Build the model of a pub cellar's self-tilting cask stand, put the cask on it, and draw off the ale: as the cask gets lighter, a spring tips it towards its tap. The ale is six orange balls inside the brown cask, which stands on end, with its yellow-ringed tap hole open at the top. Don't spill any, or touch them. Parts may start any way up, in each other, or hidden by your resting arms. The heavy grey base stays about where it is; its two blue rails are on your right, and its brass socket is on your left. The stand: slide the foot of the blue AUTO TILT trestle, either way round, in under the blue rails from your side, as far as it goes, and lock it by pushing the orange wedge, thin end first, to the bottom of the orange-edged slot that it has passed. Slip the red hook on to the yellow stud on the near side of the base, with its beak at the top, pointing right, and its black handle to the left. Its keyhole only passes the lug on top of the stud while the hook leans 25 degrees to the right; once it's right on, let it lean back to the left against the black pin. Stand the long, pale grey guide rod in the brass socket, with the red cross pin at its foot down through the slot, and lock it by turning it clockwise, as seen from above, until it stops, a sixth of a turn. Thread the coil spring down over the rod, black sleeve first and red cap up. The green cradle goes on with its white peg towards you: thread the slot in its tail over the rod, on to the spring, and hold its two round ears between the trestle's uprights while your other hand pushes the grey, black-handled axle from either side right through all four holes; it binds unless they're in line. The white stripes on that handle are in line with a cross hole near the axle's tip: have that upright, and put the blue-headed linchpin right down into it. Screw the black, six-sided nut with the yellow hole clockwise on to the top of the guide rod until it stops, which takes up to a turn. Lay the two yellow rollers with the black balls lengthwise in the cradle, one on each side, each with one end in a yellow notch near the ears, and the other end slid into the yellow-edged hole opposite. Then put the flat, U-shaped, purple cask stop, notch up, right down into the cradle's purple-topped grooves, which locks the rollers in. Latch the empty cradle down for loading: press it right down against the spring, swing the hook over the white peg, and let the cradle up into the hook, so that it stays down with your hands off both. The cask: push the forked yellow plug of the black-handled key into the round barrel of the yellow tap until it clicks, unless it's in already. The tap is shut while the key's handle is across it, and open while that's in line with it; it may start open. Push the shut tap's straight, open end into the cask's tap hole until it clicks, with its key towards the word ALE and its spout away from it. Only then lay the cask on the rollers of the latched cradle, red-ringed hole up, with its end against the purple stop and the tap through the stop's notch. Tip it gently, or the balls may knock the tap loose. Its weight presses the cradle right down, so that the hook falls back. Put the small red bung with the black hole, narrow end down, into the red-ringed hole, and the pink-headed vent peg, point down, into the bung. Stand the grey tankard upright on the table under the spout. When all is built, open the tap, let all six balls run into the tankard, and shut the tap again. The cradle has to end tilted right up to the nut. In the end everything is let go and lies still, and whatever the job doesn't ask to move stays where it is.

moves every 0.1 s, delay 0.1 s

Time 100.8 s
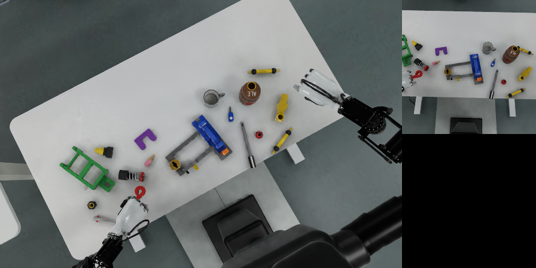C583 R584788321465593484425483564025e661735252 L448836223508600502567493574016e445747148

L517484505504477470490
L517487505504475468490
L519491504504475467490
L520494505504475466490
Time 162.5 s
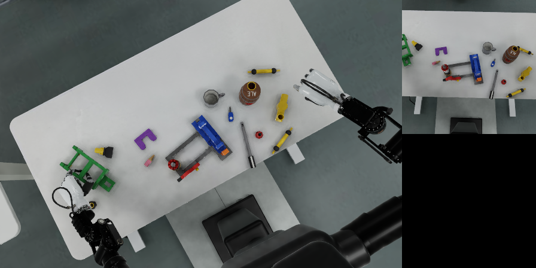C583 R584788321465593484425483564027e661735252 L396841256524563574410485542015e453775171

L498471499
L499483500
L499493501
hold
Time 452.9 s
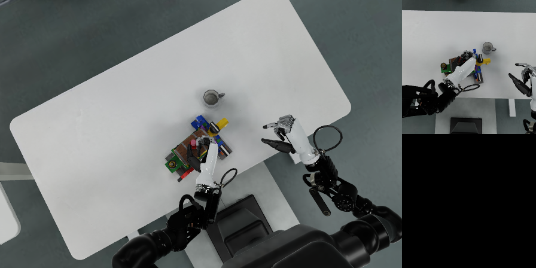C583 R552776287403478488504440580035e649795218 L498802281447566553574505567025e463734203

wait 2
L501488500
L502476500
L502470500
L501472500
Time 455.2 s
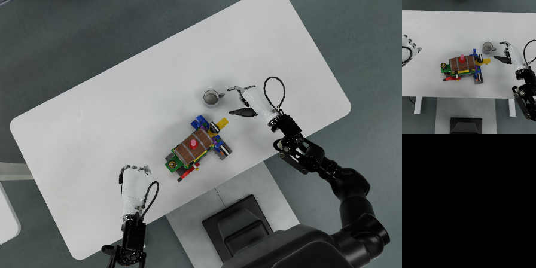C583 R528822321404526493488481597069e622798249 L455787251503598520521480596026e448727148

R477521519493500494500 L447504468497481479500
R482512512495500496500 L454504471498483481500
R489505505497499498500e490490513 L467504479499488487500
R495499501e500493509 L476503485499492492500
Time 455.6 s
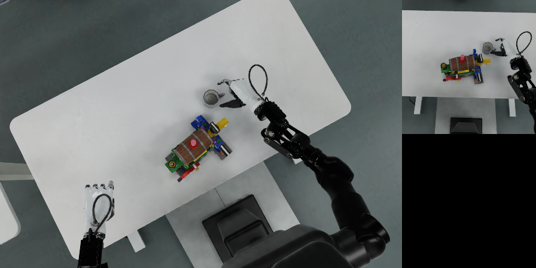C583 R520832327406533489486493599069e610795256 L436788239528594521491481598026e450729138

R501495505 L489502493499496496500
R501498503 L495501497
hold
hold
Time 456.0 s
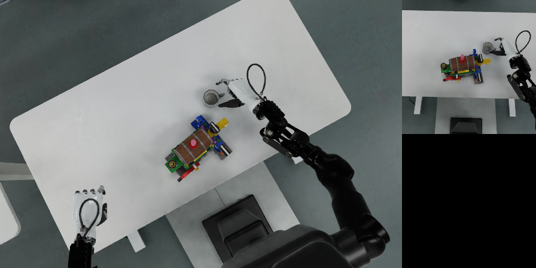C583 R520832328406534489486493599069e609794258 L431789236532592521484483597026e450729137

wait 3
R495508499
R490515498
R486517496
R486515496
R488513497
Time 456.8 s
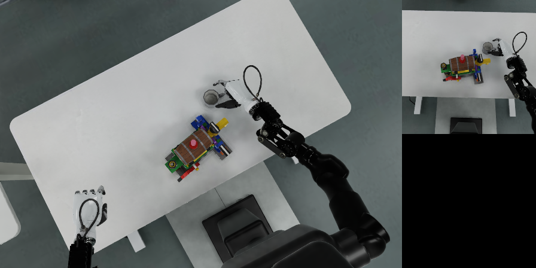C583 R517837328406534489486493599069e606794258 L431789236532592521484483597026e450729137

R489511497
R493505498500499501460e494496504
R496502497500499500460e500496504
R502503501500500499460
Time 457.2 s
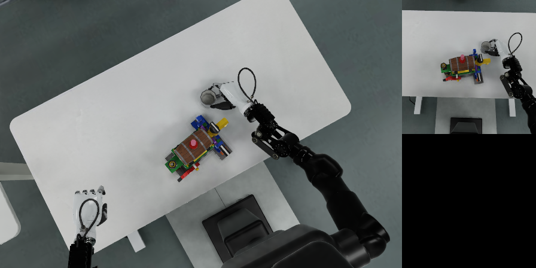C583 R513840327406532488485492599056e602793258 L431789236532592521484483597026e450729137

R503503501500501499460
R503503501500501499460
R502503500
R502503500
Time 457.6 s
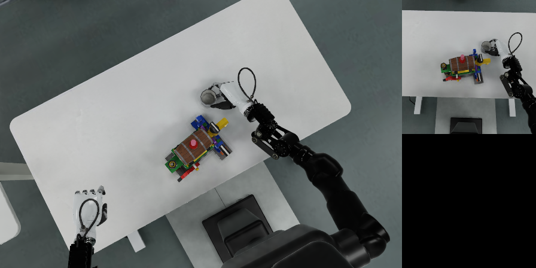C583 R513840327406532489485492599056e602793259 L431789236532592521484483597026e450729137

R502503500
R502502500
R502502500
R502503499
R501503499
R501502499
R501502499
R503497501
R506491502
R506487503
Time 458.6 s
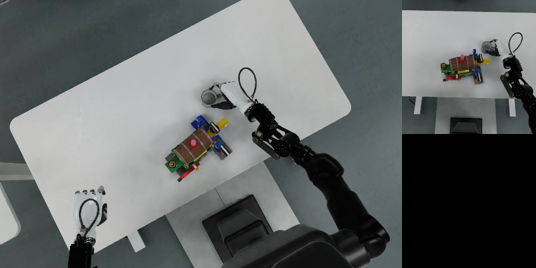C583 R514840327407534489486493599056e603793259 L431789236532592521484483597026e450729137

R504485504
R500489503
R498493502e503496505
R497494500e501496504
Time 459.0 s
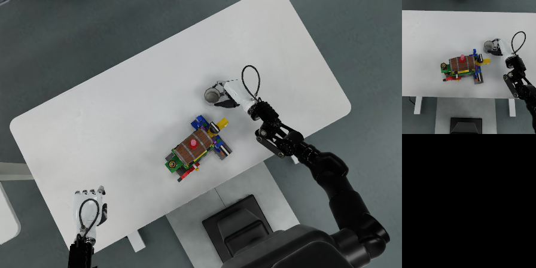C583 R517838328407534489486493599056e606792260 L431789236532592521484483597026e450729137

R498491504
R496492502
R496493501
R497495500
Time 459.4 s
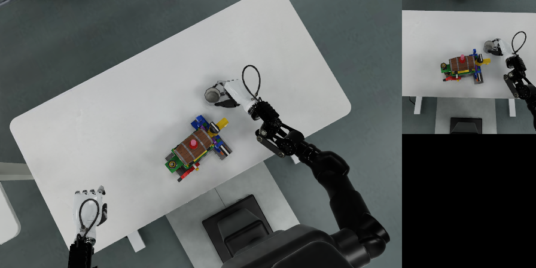C583 R517837328407534489486493599056e606792260 L431789236532592521484483597026e450729137

R498497500
R498498500
hold
hold
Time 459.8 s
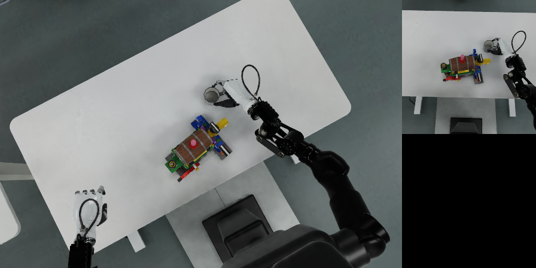C583 R516836328406533489486492599056e607792261 L431789236532592521484483597026e450729137

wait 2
R511502494500499500490
R521503488
R533508482500498499490
R536509477
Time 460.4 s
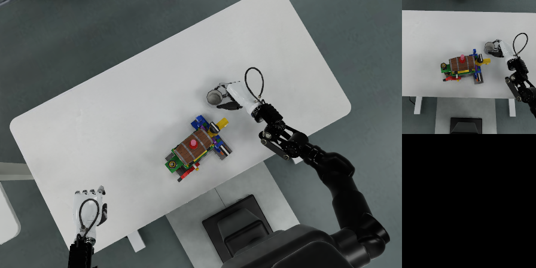C583 R520835325406532487484491598056e613793259 L431789236532592521484483597026e450729137

R536509473500498499490
R534508470500497499490
R526507474
R520507480500499499490
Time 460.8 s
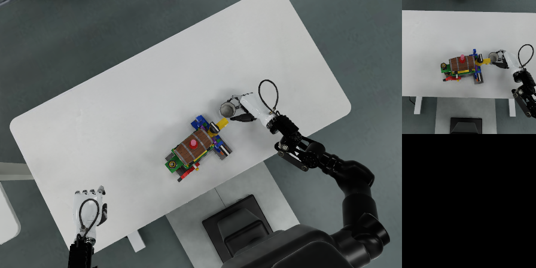C583 R532837314407532484480491598056e627794253 L431789236532592521484483597026e450729137

R511504489e513496497
R505503496e506496501
R502499502
R501499502
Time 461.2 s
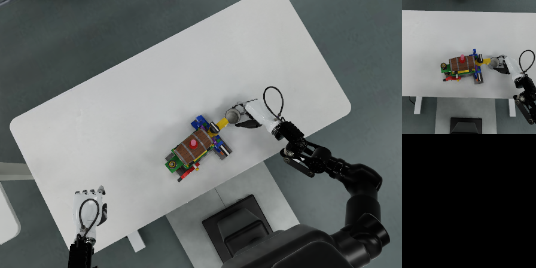C583 R536838310407533483479492597056e632794251 L431789236532592521484483597026e450729137

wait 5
R493500494
R487500488500500501490
R480500481500499503490
R480501480
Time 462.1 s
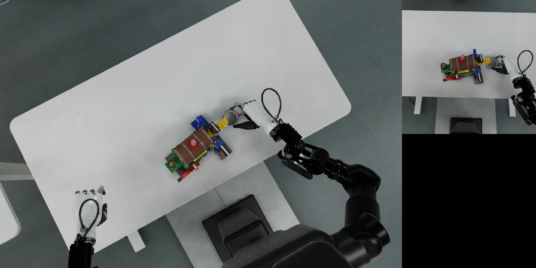C583 R533838308407533484480490597056e631795251 L431789236532592521484483597026e450729137

R484504484498499502490
R489504489
R495504494
R498502496
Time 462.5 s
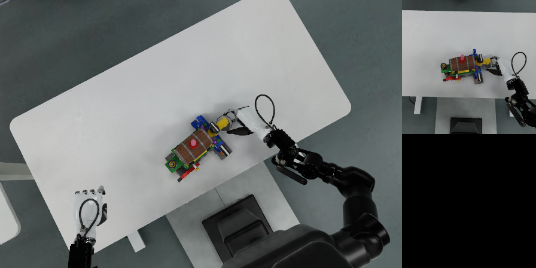C583 R528839303406530483479490597056e628797249 L431789236532592521484483597026e450729137

R499502498
R500502498
R500502498
R500502498
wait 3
R500501500
R500502500
R500502500
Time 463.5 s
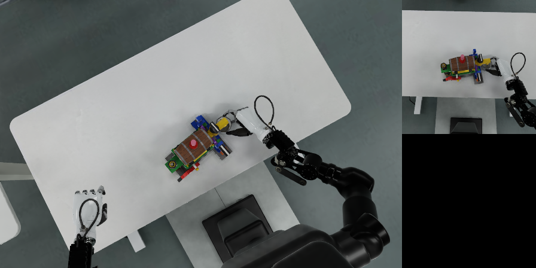C583 R527839302406530483479491597056e628797249 L431789236532592521484483597026e450729137

R499502500
R499502500
R500503499
R500500500
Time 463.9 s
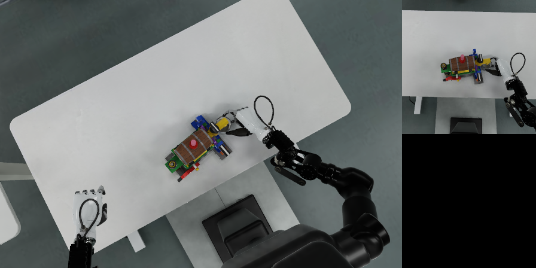C583 R527840302406530483479491597056e628797249 L431789236532592521484483597026e450729137

hold
hold
hold
hold
R500500500500500500521
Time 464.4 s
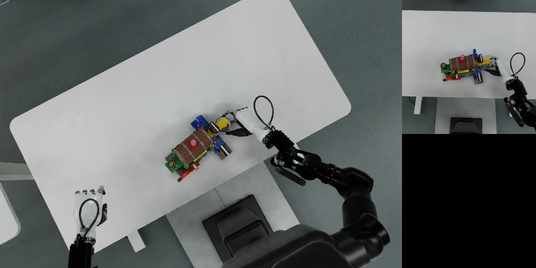C583 R527840302406530482479491597056e627797249 L431789236532592521484483597026e450729137

R500500500500500500521
R500500500500500500516
R500500500500500500505
hold
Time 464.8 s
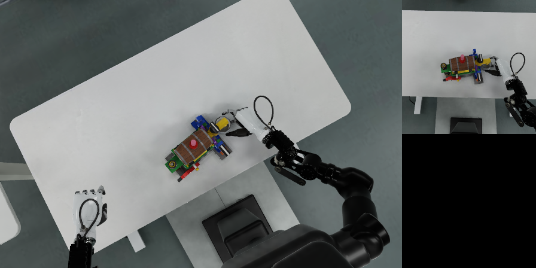C583 R527840302406530482479491597066e628797249 L431789236532592521484483597026e450729137

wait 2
R503489502
R506478503
R508473505
R508475504
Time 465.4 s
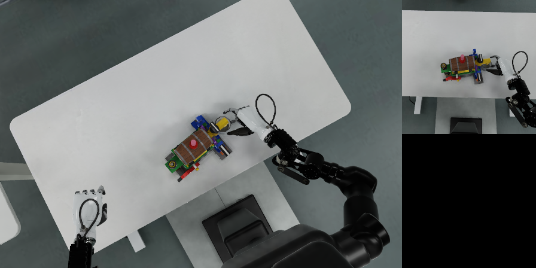C583 R528834303406530482479491597067e630796250 L431789236532592521484483597026e450729137

R505485503
R501495502
hold
hold
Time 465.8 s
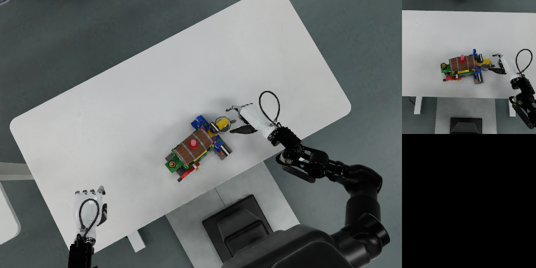C583 R530829304406530482479491597067e632794252 L431789236532592521484483597026e450729137

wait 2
R497494498501495496488
R494488496502489491488
R487473495506481483495
R481462494510476476500
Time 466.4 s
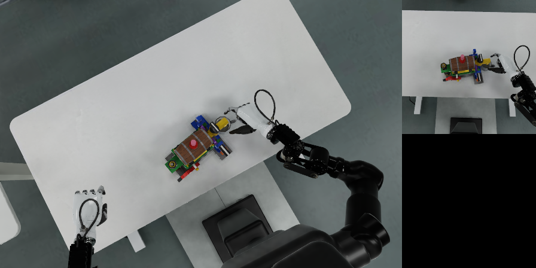C583 R528827301413541471466494594061e630790256 L431789236532592521484483597026e450729137

R476450496513479477500
R474448494514484478500
R476458493512490484500
R479468496508491493500
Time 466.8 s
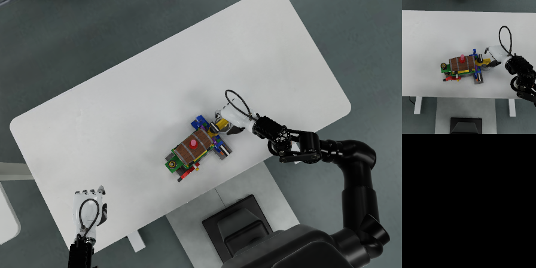C583 R520810298445573460439496579061e618776272 L431789236532592521484483597026e450729137

R490486496504500495500
R495493497502503498500e493393529
R499499497501504498500e496396527
R507482522506509500500e499415518
